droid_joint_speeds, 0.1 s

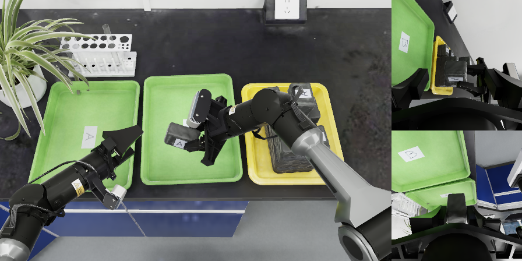R joints 30 103 -88 40 59 -61, 317 22 232, 9 67 -74, -98 20 7, 34. L joints 0 62 -30 83 -42 35, 285 152 263, 70 -67 -25, 2 -33 94, 86. Camera -25 6 896, 48 1 -88, 2 -100 -1

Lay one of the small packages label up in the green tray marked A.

[0.05, 0.07, -0.02, 0.18, -0.02, -0.26, 1.00, 0.02, 0.05, -0.06, 0.26, -0.14, -0.09, 0.00]
